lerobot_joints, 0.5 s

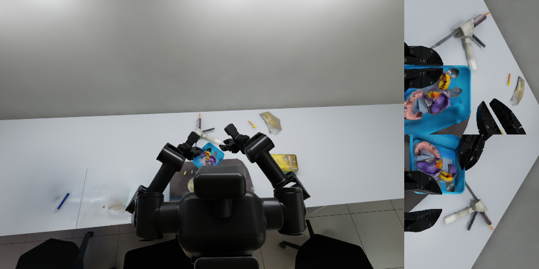R joints -21 -24 27 -121 -16 81 20, 479 -76 193, 45 44 -78, 70 -71 0, 29. L joints -16 22 -28 -117 5 75 -26, 466 66 152, 44 -45 -78, -71 -70 0, 3. Camera -150 45 1363, 52 0 -86, -4 -100 -2
{"right_j1.pos": -21.5, "right_j2.pos": -24.4, "right_j3.pos": 26.6, "right_j4.pos": -120.7, "right_j5.pos": -16.1, "right_j6.pos": 81.0, "right_j7.pos": 20.3, "right_grip.pos": 27, "left_j1.pos": -16.1, "left_j2.pos": 22.2, "left_j3.pos": -27.9, "left_j4.pos": -117.4, "left_j5.pos": 5.4, "left_j6.pos": 74.5, "left_j7.pos": -25.7, "left_grip.pos": 3}

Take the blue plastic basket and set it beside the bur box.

{"right_j1.pos": -22.2, "right_j2.pos": -23.0, "right_j3.pos": 27.3, "right_j4.pos": -120.3, "right_j5.pos": -15.9, "right_j6.pos": 81.8, "right_j7.pos": 19.5, "right_grip.pos": 27, "left_j1.pos": -17.9, "left_j2.pos": 19.7, "left_j3.pos": -29.5, "left_j4.pos": -115.5, "left_j5.pos": 4.6, "left_j6.pos": 75.1, "left_j7.pos": -24.4, "left_grip.pos": 0}
